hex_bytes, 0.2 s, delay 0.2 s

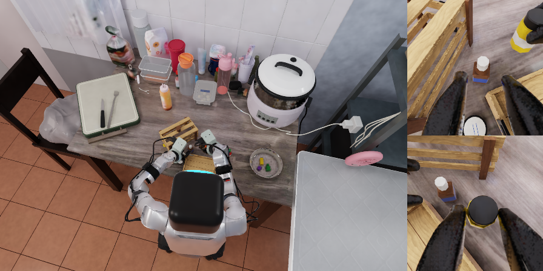R 24 1100 590, -42 70 59, 82 0 58, 32. L -66 1116 574, 48 59 65, 80 0 -60, 35. Camera 1191, 2 86 51, 100 -2 0

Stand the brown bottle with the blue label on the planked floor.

7E675F71F8EA80170CFFF81A8048E776080286F885
